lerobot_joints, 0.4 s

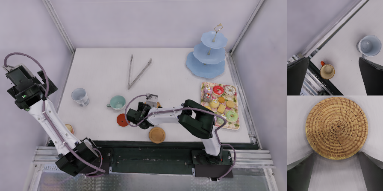R joints 69 116 72 -37 50 79, 236 10 19, 75 -18 -64, -24 -97 0, 75. L joints 42 61 78 -56 -4 -3, 198 497 302, 53 57 -63, 73 -69 -1, 86. Camera -178 14 941, 50 3 -86, 3 -100 -2
{"right_j1.pos": 68.8, "right_j2.pos": 116.5, "right_j3.pos": 71.7, "right_j4.pos": -36.6, "right_j5.pos": 49.7, "right_j6.pos": 78.8, "right_grip.pos": 87, "left_j1.pos": 41.6, "left_j2.pos": 61.3, "left_j3.pos": 78.2, "left_j4.pos": -56.1, "left_j5.pos": -3.7, "left_j6.pos": -2.6, "left_grip.pos": 100}

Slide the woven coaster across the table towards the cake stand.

{"right_j1.pos": 58.1, "right_j2.pos": 116.7, "right_j3.pos": 70.3, "right_j4.pos": -29.7, "right_j5.pos": 48.0, "right_j6.pos": 71.0, "right_grip.pos": 87, "left_j1.pos": 41.6, "left_j2.pos": 61.3, "left_j3.pos": 78.2, "left_j4.pos": -56.1, "left_j5.pos": -3.7, "left_j6.pos": -2.6, "left_grip.pos": 100}
